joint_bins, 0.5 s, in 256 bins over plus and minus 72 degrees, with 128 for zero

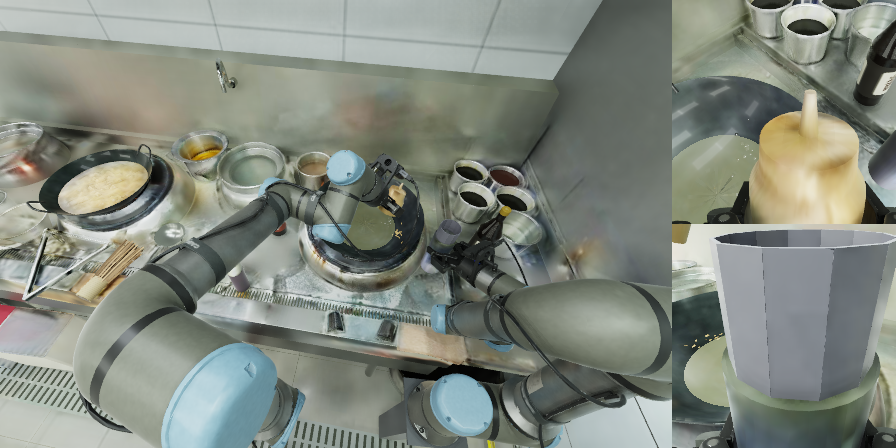R joints -93 -97 -153 44 123 -15, 432 -287 284, 79 51 -34, 54 -84 0, 67. L joints -110 -87 -109 -38 73 22, 481 -116 407, 44 -48 -76, -74 -68 0, 66. Camera -109 11 1011, 63 4 -77, 9 -100 2

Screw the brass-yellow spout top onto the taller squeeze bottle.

128 128 128 128 128 128 77 122 120 139 127 117 138 78
